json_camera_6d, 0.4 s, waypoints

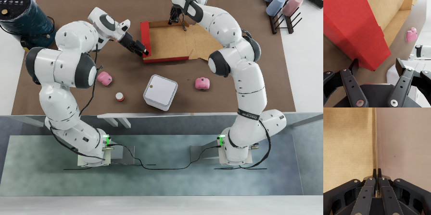R 54 -537 1291, -37 34 87, -7 -94 34, 4. L -100 -309 1191, 71 47 53, 54 13 -83, 76. Camera 1131, 0 -27 -96
{"right": {"position": [0.054, -0.537, 1.291], "rotation": [-0.926, -0.068, -0.370, -0.066, -0.939, 0.336], "gripper": 0.004}, "left": {"position": [-0.100, -0.309, 1.191], "rotation": [0.460, -0.874, 0.156, 0.537, 0.134, -0.833], "gripper": 0.076}}

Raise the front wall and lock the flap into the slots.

{"right": {"position": [0.054, -0.537, 1.291], "rotation": [-0.926, -0.068, -0.370, -0.066, -0.940, 0.336], "gripper": 0.000}, "left": {"position": [-0.101, -0.310, 1.190], "rotation": [0.113, -0.965, 0.236, 0.601, -0.123, -0.790], "gripper": 0.070}}
